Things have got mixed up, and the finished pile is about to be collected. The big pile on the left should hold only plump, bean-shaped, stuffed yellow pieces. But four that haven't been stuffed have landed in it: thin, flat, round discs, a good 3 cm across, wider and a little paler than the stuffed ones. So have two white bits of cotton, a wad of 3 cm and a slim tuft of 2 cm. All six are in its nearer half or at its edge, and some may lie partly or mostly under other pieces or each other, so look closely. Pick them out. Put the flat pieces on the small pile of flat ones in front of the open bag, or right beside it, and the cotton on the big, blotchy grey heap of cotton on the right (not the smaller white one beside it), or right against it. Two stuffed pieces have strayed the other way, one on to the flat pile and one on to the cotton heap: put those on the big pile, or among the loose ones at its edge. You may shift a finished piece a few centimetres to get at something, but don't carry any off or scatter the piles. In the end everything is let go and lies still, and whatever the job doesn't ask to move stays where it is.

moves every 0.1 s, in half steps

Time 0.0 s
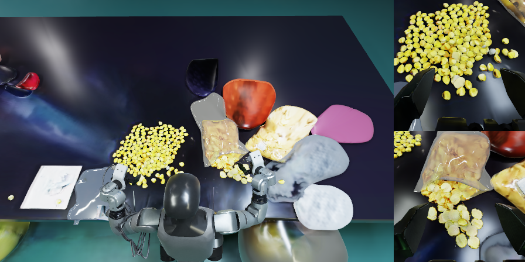C559 R561745352466561572593508536082e565737289 L424743335530560574593498463082e421743275

R529508495493506494467
R556516492488514488467
R597530481479524479480
R623536476474532472500
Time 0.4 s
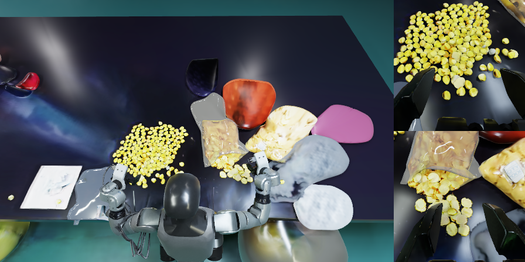C559 R571749349477570568596504528049e567735287 L424743335530560574593498463082e421743275

R638538460470534470500e529458471
R638538447472534469500e527462468
R626536430475530474500
R618530425477530475500
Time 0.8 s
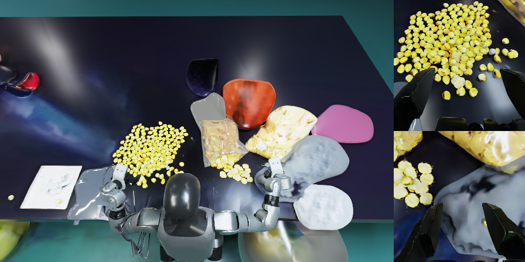C559 R594757339503583555599491509049e571729281 L424743335530560574593498463082e421743275

R600516436483524477500
R586510449486520480500
R553500471494512487500
R529494487498506492500
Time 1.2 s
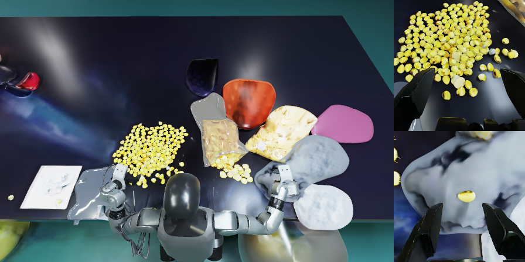C559 R605760331515587547599483500049e572728278 L424743335530560574593498463082e421743275

R514490496501502493500
R510492498
R510492498
R507492501
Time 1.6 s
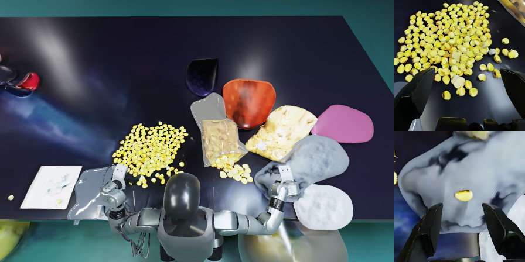C559 R606759330516587547598482500049e572727278 L424743335530560574593498463082e421743275

R506494499
R504496500
R503496501
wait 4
R504518505500500509500
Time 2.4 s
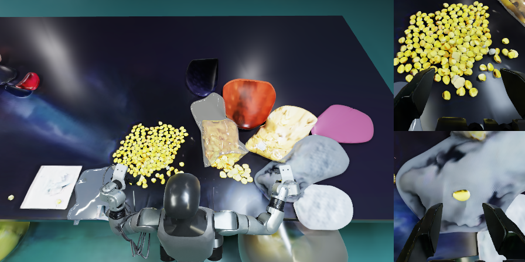C559 R607759331517586548598481499049e572727279 L424743335530560574593498463082e421743275

R508536507499500516500
R509552509499500522500
R506560508498500523500
R503554505497500517500
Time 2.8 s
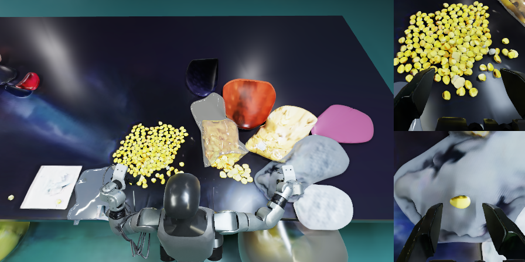C559 R609765333509587548600491498049e571727283 L424743335530560574593498463082e421743275

R499548503496498511500
R497538503498498505500
R495534509
R494524505
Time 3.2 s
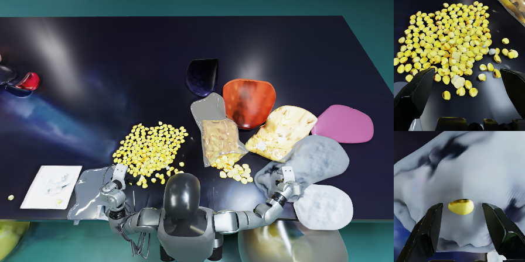C559 R610771334506588548600494498049e571728287 L424743335530560574593498463082e421743275

R495516503
R493510499498498501460
R493510499497498503460
R493510499497498503475
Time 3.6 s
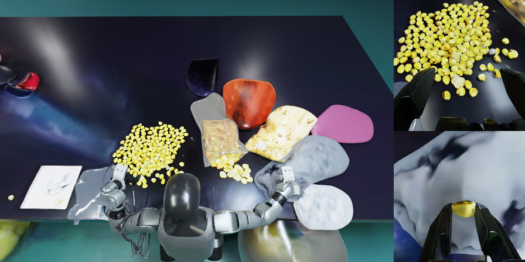C559 R610771334506587548600494498024e570728287 L424743335530560574593498463082e421743275

R494512496497500503485
R495508498498498501485
R495506498498500501485
R495480498
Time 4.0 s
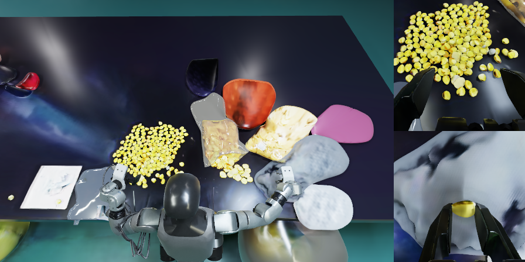C559 R610771334507588547600493499024e571727287 L424743335530560574593498463082e421743275

R497454497
R498434501
R502422508
R499446507
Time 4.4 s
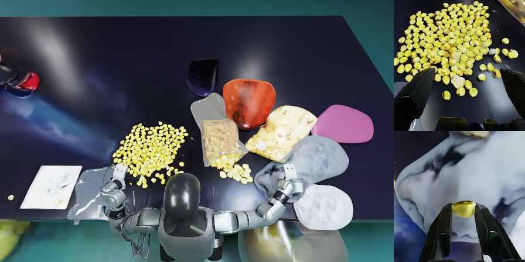C559 R609762333506589546600494498024e572724286 L424743335530560574593498463082e421743275

R499472507
R499486507
R503488505
R503488505
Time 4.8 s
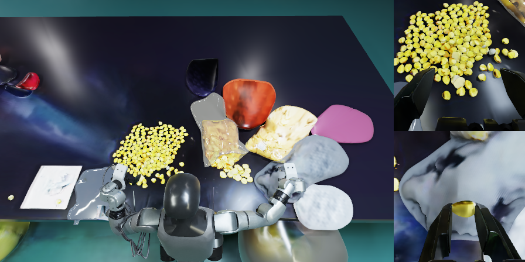C559 R609761333506589546600495498024e572723286 L424743335530560574593498463082e421743275

R503488505
R503490505
R502492504
R501494502
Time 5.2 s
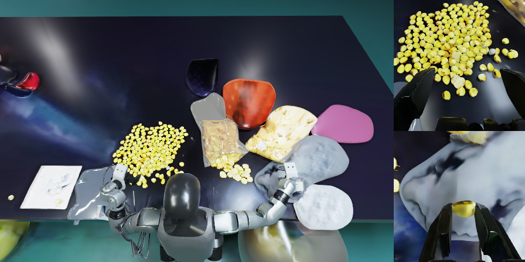C559 R609760334506588547600494498024e572723286 L424743335530560574593498463082e421743275

hold
hold
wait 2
R478502510503492503490
R456502520509484505490
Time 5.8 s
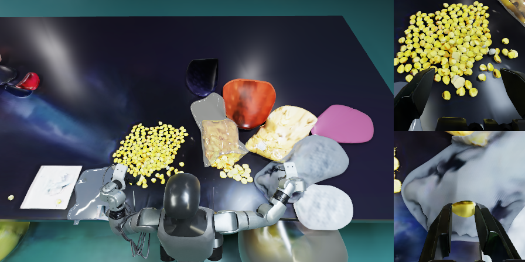C559 R608760335505588548600494501024e572724285 L424743335530560574593498463082e421743275

R419504540517470508490
R393502554523462511490
R374500565526456512490
R367496566527454512490
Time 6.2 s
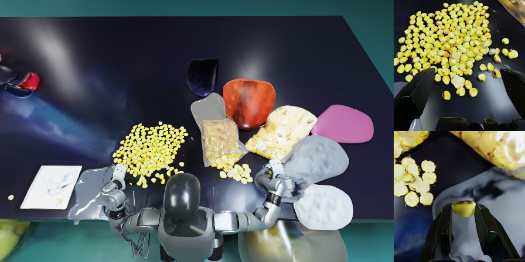C559 R589761343487581558597500523024e570731284 L424743335530560574593498463082e421743275

R362500560527452512490
R361500556529450511490
R358498551525454511490e478530510
R355496543520460510490e477526517
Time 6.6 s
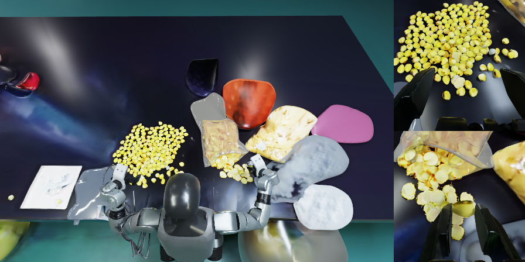C559 R566761353465570562587500549024e565738285 L424743335530560574593498463082e421743275

R350498532513464509490
R346502525509468509490
R349502517506470508490
R349504513504472509490
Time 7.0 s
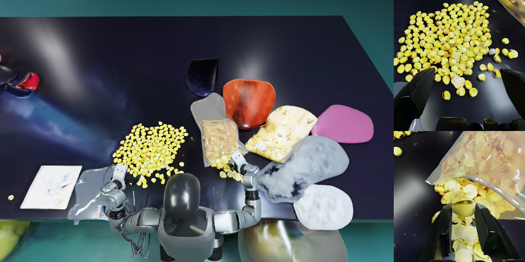C559 R540761357449564557576502565024e560742290 L424743335530560574593498463082e421743275

R352510514503474507490
R353516515503476503490
R355524516498484496490
R356530518496490491490
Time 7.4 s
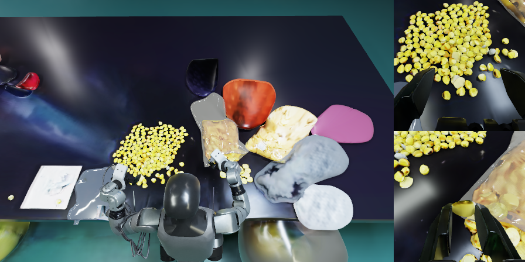C559 R514764361440562551567503574024e549746298 L424743335530560574593498463082e421743275

R359538519492496488490
R364548521491498486490
R367550522491498485490
R370550523491496485490
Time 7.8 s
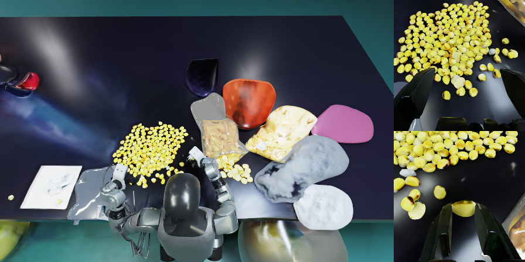C559 R489771365443568546566504575024e532745307 L424743335530560574593498463082e421743275

R390546520494496487490
R410544515498498490490
R431540512501498493490
R439536511
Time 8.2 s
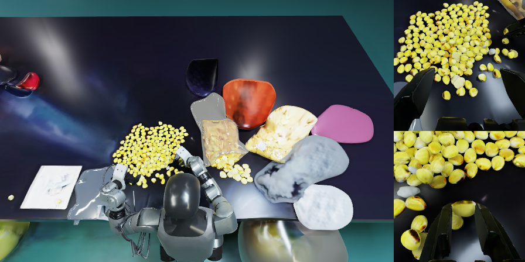C559 R476779368447573544566503575024e520741311 L424743335530560574593498463082e421743275

R458530509
R469524504
R476508500503496501490
R477494498503494501490
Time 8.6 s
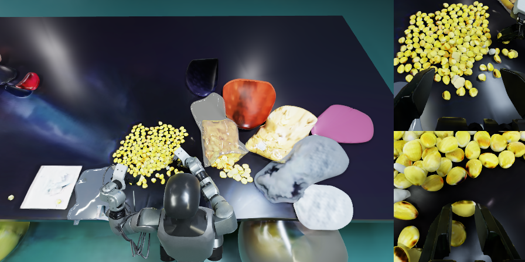C559 R474784369448573544567502574024e517740312 L424743335530560574593498463082e421743275

R478490495503494501514
R478490495503494501514
R478490495504494500510
R478490495503494501500
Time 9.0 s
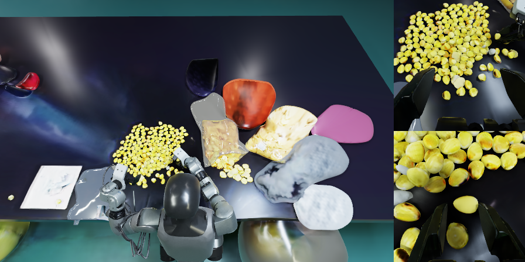C559 R473784369448573544566502575037e516739312 L424743335530560574593498463082e421743275

R482490495503494501500
R488492499
R494496501
hold
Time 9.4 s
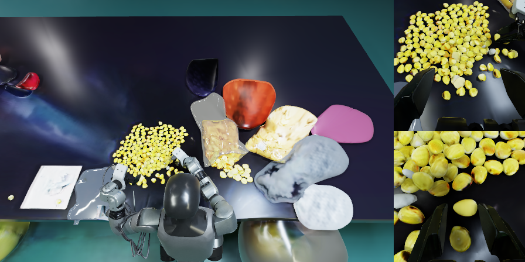C559 R471783369447573544565501576037e516739312 L424743335530560574593498463082e421743275

hold
hold
hold
R504478494
R508456490
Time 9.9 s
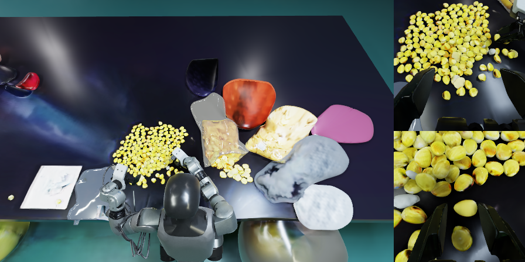C559 R471781368446572543565502576037e516739312 L424743335530560574593498463082e421743275

R495450476497494493512
R485462463490490483512
R469480448483484473506
R460490437479480468500
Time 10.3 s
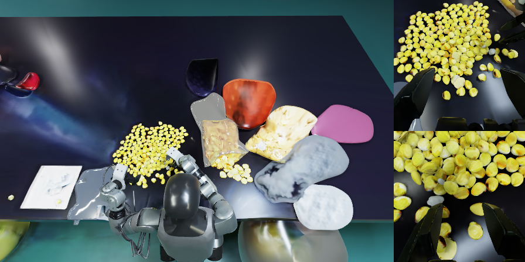C559 R466773361450579535558501582048e513735313 L424743335530560574593498463082e421743275

R467502443479482468500
R480510452482488471500
R495514471488494484500
R505512487492500493500
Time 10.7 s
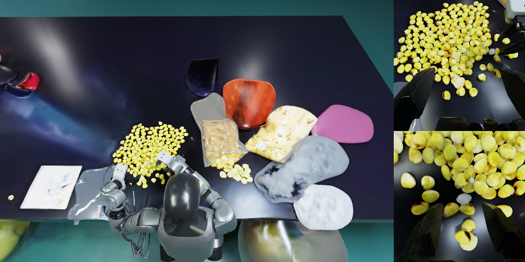C559 R460772354458588523550501587048e505728314 L424743335530560574593498463082e421743275

R508508498
R508506503
R505502502
R505502502
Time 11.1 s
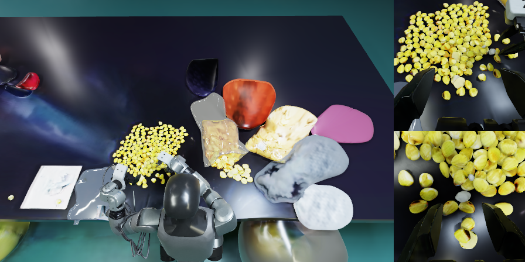C559 R461773354459588523551501586048e505728314 L424743335530560574593498463082e421743275

hold
hold
hold
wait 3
R495522504505500506489
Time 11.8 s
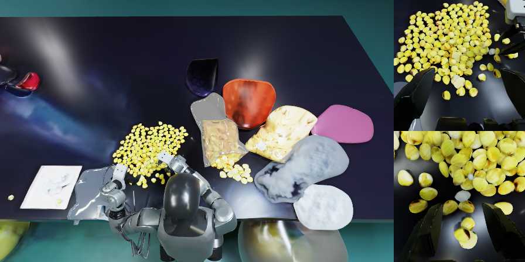C559 R461774353459588523551502586046e506729314 L424743335530560574593498463082e421743275

R488542508509500515489
R484542514512500516494
R482528517512498512500
R484524514509498505500
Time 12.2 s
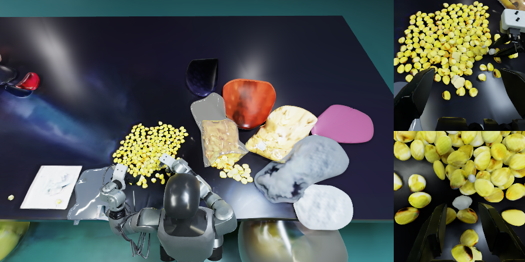C559 R460781355452584527551502586038e507733312 L424743335530560574593498463082e421743275

R485528507
R489516505
R495508503
R496502500498500501471
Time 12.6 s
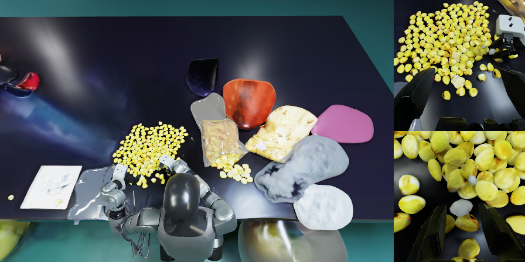C559 R459784356452583528551501586031e506732312 L424743335530560574593498463082e421743275

R495498498500500500471
R497500497500500500485
R495498498501498502491
R497498497500498500491
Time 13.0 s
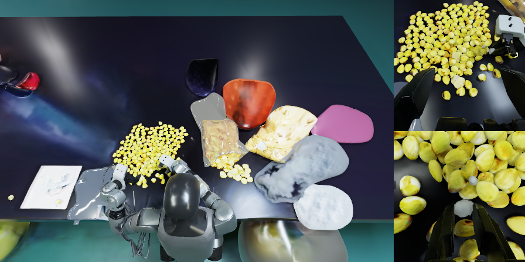C559 R458784356452583527551501586019e505732312 L424743335530560574593498463082e421743275

R497500499500498500491
R500476500
R500450500
R497430499
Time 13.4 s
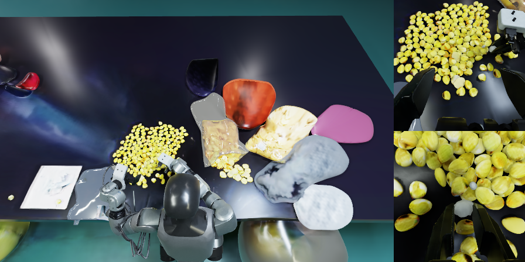C559 R458779356451583527550501586019e506731312 L424743335530560574593498463082e421743275

R502430499
R502454499
R504480500
R504498500
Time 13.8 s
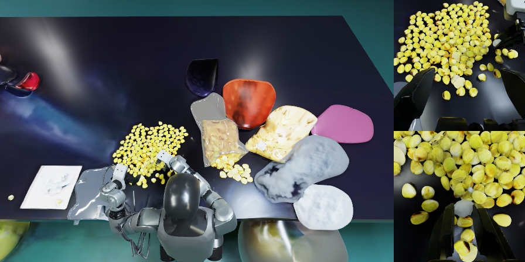C559 R458771356451583527550502586019e507730313 L424743335530560574593498463082e421743275

R503498503
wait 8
R525494502502500504490
R547490502505498506490
R585478502510496513490
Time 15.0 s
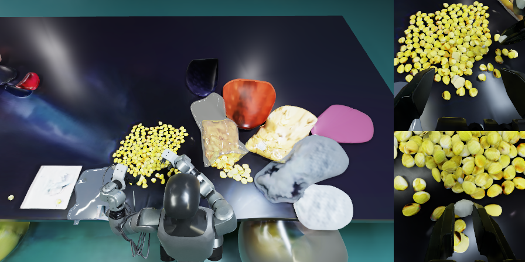C559 R465771357450582528552502586018e514734314 L424743335530560574593498463082e421743275

R603466498513492518490
R617458496516490521490
R613452492515486524490
R616454493514486526490
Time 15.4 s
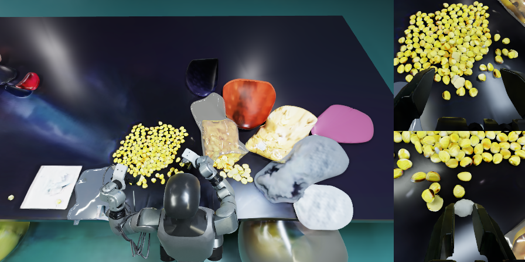C559 R490766358442574534550499587018e536741310 L424743335530560574593498463082e421743275

R620456497515488528490
R624460497514500525490
R631462501515510522490
R638468502512524516490
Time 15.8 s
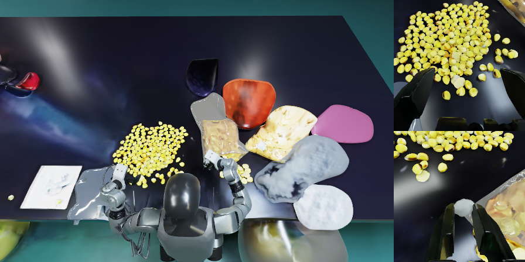C559 R514762357435565540552499586018e553742299 L424743335530560574593498463082e421743275

R643474504510534511490
R647478502509538509490
R651484498508540507490
R656490494506542508490
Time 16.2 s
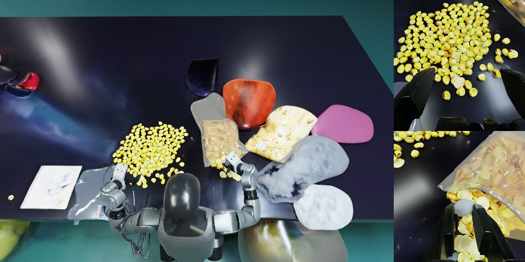C559 R539761356443561555569499572018e561742289 L424743335530560574593498463082e421743275

R656492489506542508490
R647494485503548505490
R637496481499554503490
R627496479494560501490
